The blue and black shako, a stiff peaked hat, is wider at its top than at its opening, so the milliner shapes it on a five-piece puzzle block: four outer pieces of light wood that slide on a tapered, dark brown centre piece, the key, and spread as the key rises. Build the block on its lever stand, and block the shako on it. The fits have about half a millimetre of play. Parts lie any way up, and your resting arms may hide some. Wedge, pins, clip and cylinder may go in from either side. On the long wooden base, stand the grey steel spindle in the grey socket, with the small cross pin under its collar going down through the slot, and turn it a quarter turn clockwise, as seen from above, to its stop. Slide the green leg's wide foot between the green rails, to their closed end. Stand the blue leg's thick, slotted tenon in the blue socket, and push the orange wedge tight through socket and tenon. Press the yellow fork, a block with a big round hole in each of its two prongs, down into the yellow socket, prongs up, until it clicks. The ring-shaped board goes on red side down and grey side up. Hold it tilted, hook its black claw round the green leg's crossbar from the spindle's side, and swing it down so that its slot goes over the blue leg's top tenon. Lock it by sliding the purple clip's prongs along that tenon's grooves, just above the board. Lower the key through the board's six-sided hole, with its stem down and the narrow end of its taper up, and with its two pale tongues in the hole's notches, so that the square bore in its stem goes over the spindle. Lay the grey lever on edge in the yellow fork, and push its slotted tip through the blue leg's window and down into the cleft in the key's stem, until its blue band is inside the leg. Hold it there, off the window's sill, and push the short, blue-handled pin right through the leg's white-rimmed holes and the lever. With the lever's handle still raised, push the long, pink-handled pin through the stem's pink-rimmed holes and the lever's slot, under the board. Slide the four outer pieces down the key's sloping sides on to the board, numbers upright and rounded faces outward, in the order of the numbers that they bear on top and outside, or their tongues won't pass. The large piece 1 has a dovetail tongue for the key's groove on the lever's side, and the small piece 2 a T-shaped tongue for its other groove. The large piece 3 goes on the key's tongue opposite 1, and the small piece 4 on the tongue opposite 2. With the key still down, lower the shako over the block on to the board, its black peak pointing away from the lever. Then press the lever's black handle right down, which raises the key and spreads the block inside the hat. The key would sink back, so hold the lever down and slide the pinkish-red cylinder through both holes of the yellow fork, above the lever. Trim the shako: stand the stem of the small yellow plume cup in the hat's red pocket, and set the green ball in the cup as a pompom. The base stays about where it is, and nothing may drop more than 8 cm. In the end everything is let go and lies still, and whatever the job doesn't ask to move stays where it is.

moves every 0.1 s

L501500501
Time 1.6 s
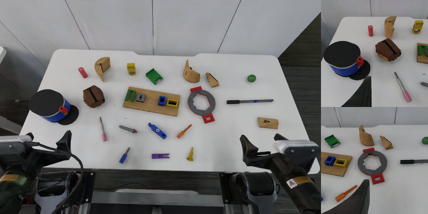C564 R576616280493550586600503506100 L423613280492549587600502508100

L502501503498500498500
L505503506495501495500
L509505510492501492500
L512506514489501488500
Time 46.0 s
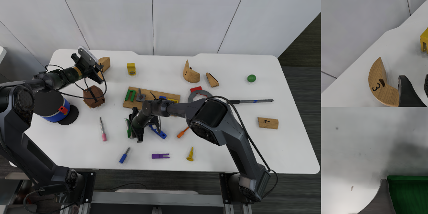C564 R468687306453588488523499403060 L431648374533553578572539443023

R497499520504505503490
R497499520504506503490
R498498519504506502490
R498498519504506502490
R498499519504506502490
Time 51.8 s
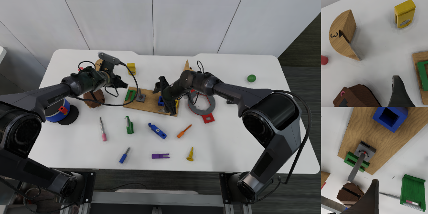C564 R500658332450586512531530410080 L451650354500582558595518474037

R522479517509498499500 L514513464486490496500
R519484513506499499500 L513513463486490496500
R517488509504500499500 L514514460485490496500
R514490507503500499500 L513513463486491497500
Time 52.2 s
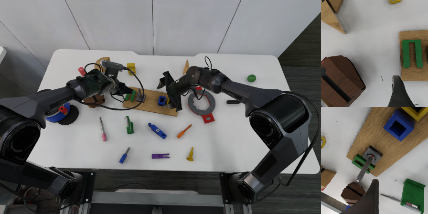C564 R505654335451586515535535413080 L456653343498589545598510483037

R511491506 L513513460485491497500
R508492505 L513513458484490497500
R506493504 L512512461485491497500
R505493504 L512513459484490497500
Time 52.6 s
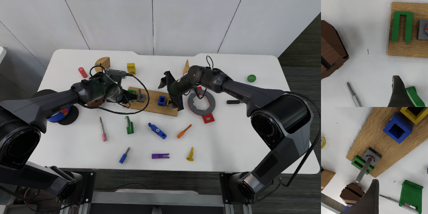C564 R506654335452586515536535413080 L460655332498595531600504493037

R505493504 L512513457484490497500
R505493504 L511512460485491498500
R504494503 L510512462486492499500
R503497502 L508511465487492499500
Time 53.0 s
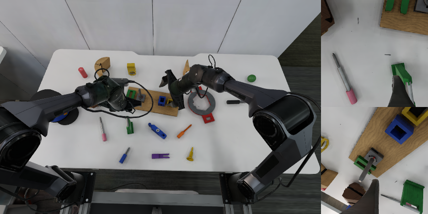C564 R507652336451586516535536414080 L464658321499599517600500503037

R501498501 L507511468488493499500
L504509475490495500500
L503509479492496501500
L502510481492496501500
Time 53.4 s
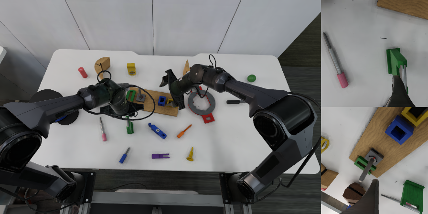C564 R507652336452586516535536413080 L467659315501600509600498510037

L501511482492496501500
L501511483493497501500
L500511484493497502500
L500512485494498502500
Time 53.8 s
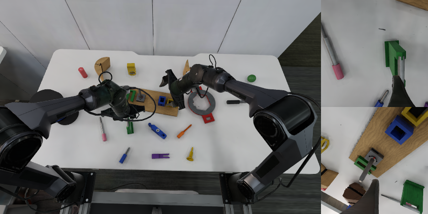C564 R507652336452586516535536413080 L468660312502600505599498514037

L499514486494498502500
L499515487494498502500
L499513489495498502500
L499510491496499502500
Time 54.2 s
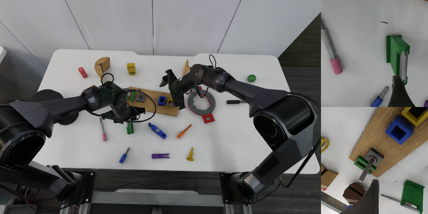C564 R507652336452586516535536413080 L468662310501600502599499517037

L498508493497500501500
L498508493497501502500
L498507494497501502500
L497507494497501502500
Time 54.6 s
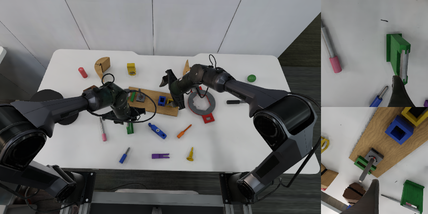C564 R507652336452586516535536413080 L468663309501600501599499517037

L498506495
L499504497
L500502498
hold
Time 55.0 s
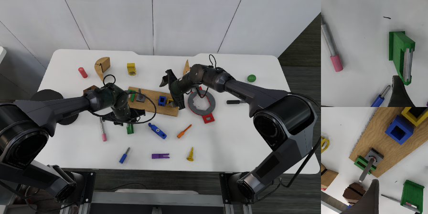C564 R507652336452586516535536413080 L468664308500600499599500517037

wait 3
L499510500
L498520500499499500500
L498527501
L498527503
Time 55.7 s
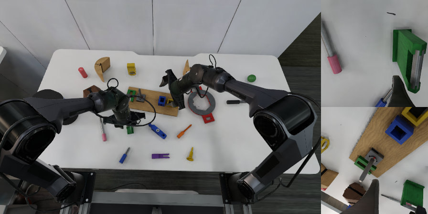C564 R507652336452586516535536413080 L467670307499600497599502517037

L499518504501499499500
L499515504
L499513504
L499514504
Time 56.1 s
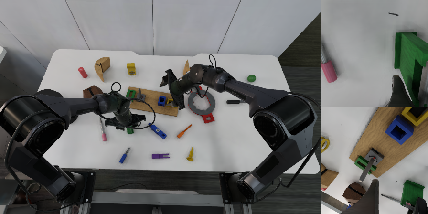C564 R507652336452586516535536413080 L467676307499600497599502517037

L499509503
L499508503
L499507503
L499508503
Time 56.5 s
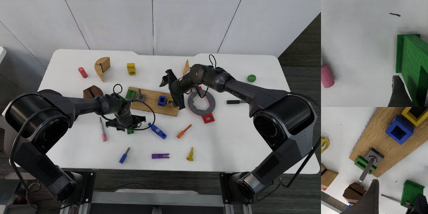C564 R507652336452586516535536413080 L467678307499600497598501517037

L499509503
L500509504
L500507504
L499503504
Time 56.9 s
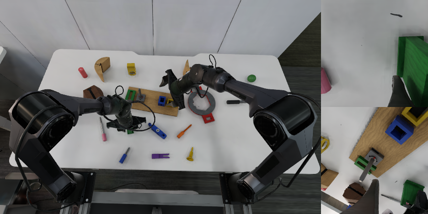C564 R507652336452586516535536413080 L468681307499600497598502517037

L499501503
L499500503501499499463
L499500503501499499463
L499500503501499499478
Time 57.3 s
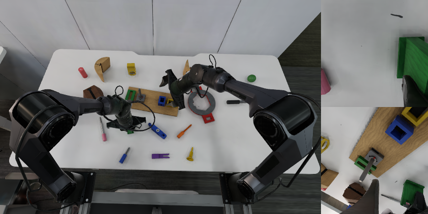C564 R507652336452586516535536413080 L467682307499600497598501518014

L499499503501500499487
L499499502501500499487
L499499502501500499487
L499500502
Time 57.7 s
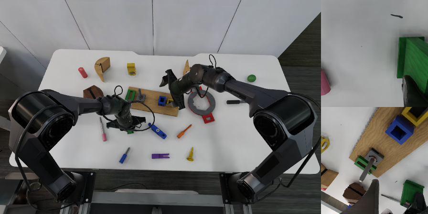C564 R507652336452586516535536413080 L467682307500600497598500518014

hold
hold
hold
L501492501
L501484501
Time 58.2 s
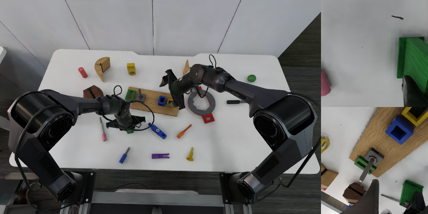C564 R507652336452586516535536413080 L467681308501600498598500518014

L503475505
L505467509500502501490
L505474523500508501490
L504484534499513502490
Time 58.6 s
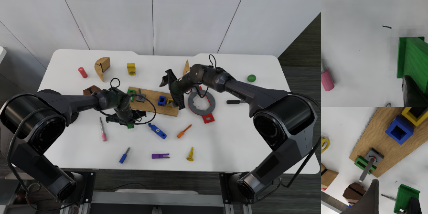C564 R507652336452586516535536413080 L468674311501600499599499517014

L502492538499516502490
L495500535498517502490
L490503529497516502490
L489504524497515502490
